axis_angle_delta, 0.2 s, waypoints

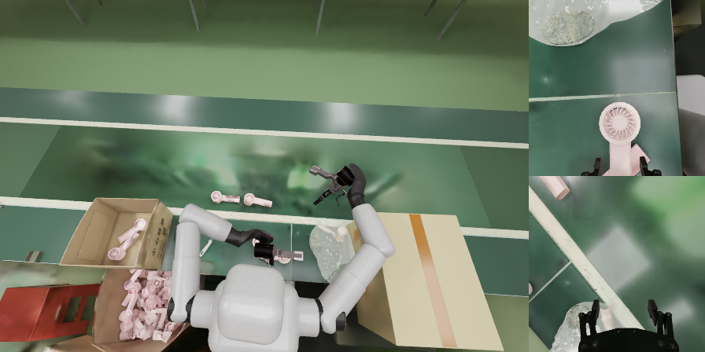R 505 -305 136, -7 28 -96, 73 -64 -24, 71. L 211 -65 60, 4 -18 -98, -100 4 -5, 57. Camera 72 -28 1256, 44 2 -90, 5 -100 0

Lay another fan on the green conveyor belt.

right position: 0.0 0.0 0.0
left position: -0.1 -0.2 -0.9; rotation: 0.00 0.97 0.25 0.4; gripper: 5.7
